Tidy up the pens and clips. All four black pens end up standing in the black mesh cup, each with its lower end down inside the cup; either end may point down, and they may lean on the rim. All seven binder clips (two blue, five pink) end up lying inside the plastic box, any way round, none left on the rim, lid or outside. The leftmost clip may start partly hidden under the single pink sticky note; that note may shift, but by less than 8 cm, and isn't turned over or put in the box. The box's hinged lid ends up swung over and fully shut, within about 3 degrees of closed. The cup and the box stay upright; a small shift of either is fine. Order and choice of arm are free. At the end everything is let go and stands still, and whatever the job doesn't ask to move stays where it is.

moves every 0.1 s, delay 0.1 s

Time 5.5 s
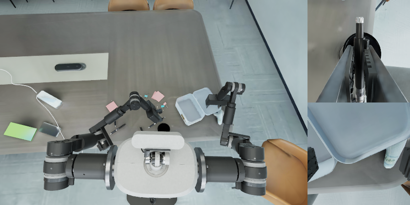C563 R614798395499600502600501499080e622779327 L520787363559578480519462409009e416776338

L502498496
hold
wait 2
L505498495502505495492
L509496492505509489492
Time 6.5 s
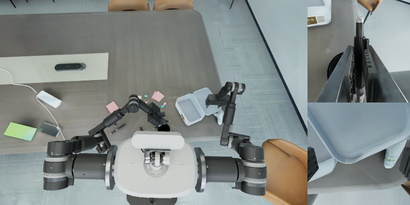C563 R614798395499600502600501499080e622779327 L526784358569569477500468405009e415779334

L504499495503504493492
L509497492506507489492
L505499494503504494492
L505499494503504493492
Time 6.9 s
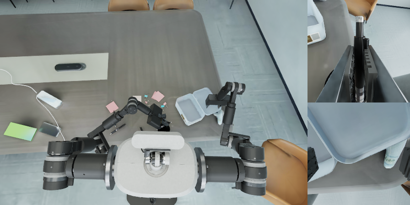C563 R614798395499600502600501499080e622779327 L529782355576559474486476404009e413782330

L508497492506507488492
L504500494504504493492
L505501494504503493492
L509499491507506488492
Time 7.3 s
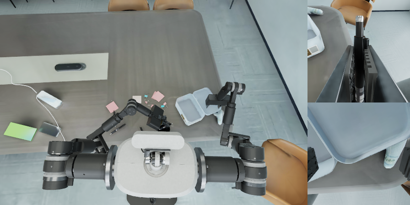C563 R614798395499600502600501499080e622779327 L532781352582551472476486404009e412784326

L505501493503503493492
L504504494503502494492
L507505491506505490492
L503511492503503494492
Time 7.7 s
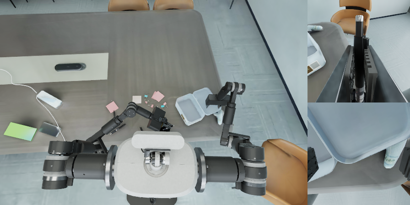C563 R614798395499600502600501499080e622779327 L535781349586541470468498405009e411787322

L500514496
L498514498
L496514499
L497508500
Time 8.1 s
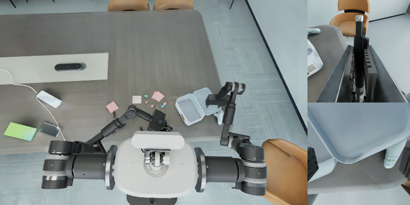C563 R614798395499600502600501499080e622779327 L535786347587538470467501406009e409788318

L497508501
L495511501
L496508501
L496509501
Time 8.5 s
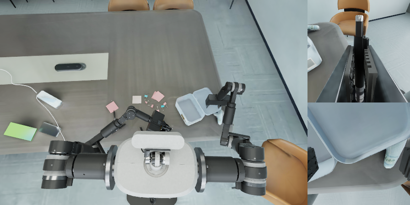C563 R614798395499600502600501499080e622779327 L534790348587539470467500406009e408789317

L496512501
L497508501
L496508501
L495511501
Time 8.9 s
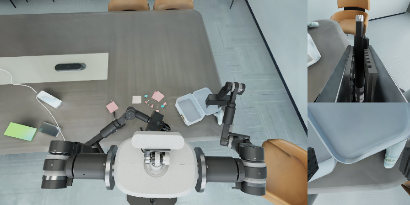C563 R614798395499600502600501499080e622779327 L532794348587539470467500406009e407789316

L497508501
L497508501
L495512501
L496508501
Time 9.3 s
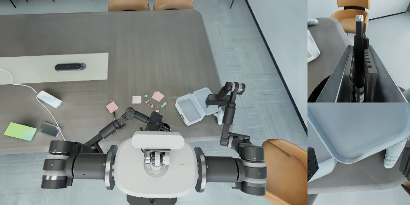C563 R614798395499600502600501499080e622779327 L531798349587538470467500406009e405790315

L497507501
L496509501
L497506500499500501519
L499502500500500501519
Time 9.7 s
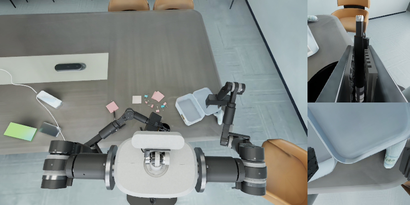C563 R614798395499600502600501499080e622779327 L529801349587539470467500406013e404790314

L500500500500500500509
hold
hold
hold
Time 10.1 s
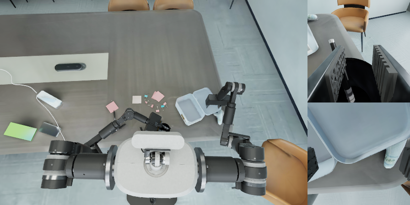C563 R614798395499600502600501499080e622779327 L529801349587539470467500406027e404790314

L493492502
L486484505
L487480505499499504500
L490477505497498509500
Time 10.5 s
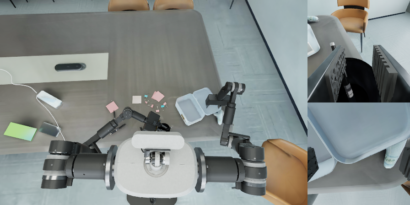C563 R614798395499600502600501499080e622779327 L526797350587539470468498405027e402789316

L496474503496498512500
L500475502495498513500
L501484502498499507500
L502494502
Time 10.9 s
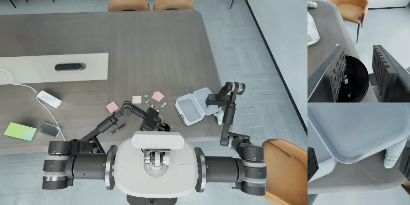C563 R614798395499600502600501499080e622779327 L523788352580552469473486405027e403785324

hold
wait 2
L496505501500499502500e500500500
L486518503498498509500e499500500
L472533507496495518500e498499501
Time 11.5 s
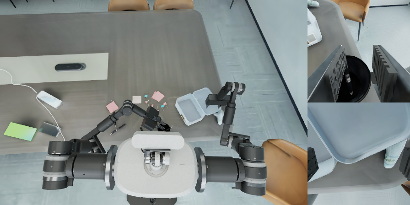C563 R614798395499600502600501499080e622779327 L522789352578555470474485405027e404785326

L458544513496492526500e497499502
L443549516496488532500e496499502
L431547519496484535500e494499501
L421541520496481536500e494499501
